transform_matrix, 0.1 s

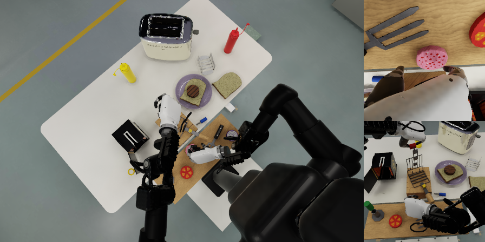R 317 37 36, 42 -5 -91, 11 99 0, 71, tips -21 100 188, -18 185 200, -34 117 152, -55 123 145, -76 129 139. L 506 34 260, 32 10 -94, 32 -95 1, 27, tips 20 132 171, 22 194 183, 30 145 130, 52 150 125, 74 154 119. Camera 347 99 953, 13 -12 -98, -71 -71 0
right matrix: -0.900 0.111 0.421 0.317 0.100 0.994 -0.048 0.037 -0.423 -0.001 -0.906 0.036; gripper: 0.071; thumb: -0.021 0.100 0.188; index: -0.018 0.185 0.200; middle: -0.034 0.117 0.152; ring: -0.055 0.123 0.145; little: -0.076 0.129 0.139
left matrix: 0.892 0.320 0.319 0.506 0.305 -0.947 0.100 0.034 0.334 0.008 -0.942 0.260; gripper: 0.027; thumb: 0.020 0.132 0.171; index: 0.022 0.194 0.183; middle: 0.030 0.145 0.130; ring: 0.052 0.150 0.125; little: 0.074 0.154 0.119

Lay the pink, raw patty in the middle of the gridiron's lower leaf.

right matrix: -0.896 0.110 0.430 0.318 0.099 0.994 -0.048 0.047 -0.433 0.000 -0.902 0.033; gripper: 0.078; index: -0.018 0.185 0.201
left matrix: 0.892 0.320 0.319 0.506 0.304 -0.947 0.100 0.034 0.335 0.008 -0.942 0.260; gripper: 0.000
